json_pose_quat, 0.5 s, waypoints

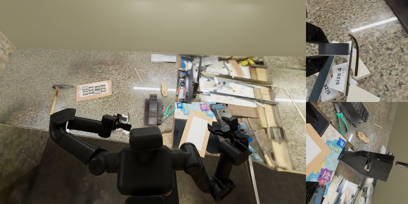R 272 -448 262, 76 29 -57, 38 -92 3, 103. L 396 229 67, 54 -2 -84, -78 35 -51, 23. Camera -127 -50 1289, 48 0 -88, -3 -100 -2
{"right": {"position": [0.272, -0.448, 0.262], "rotation": [0.076, -0.869, -0.178, -0.455], "gripper": 0.103}, "left": {"position": [0.396, 0.229, 0.067], "rotation": [0.228, -0.545, 0.790, -0.167], "gripper": 0.023}}

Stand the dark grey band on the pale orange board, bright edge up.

{"left": {"position": [0.397, 0.230, 0.148], "rotation": [0.229, -0.548, 0.787, -0.166], "gripper": 0.015}}
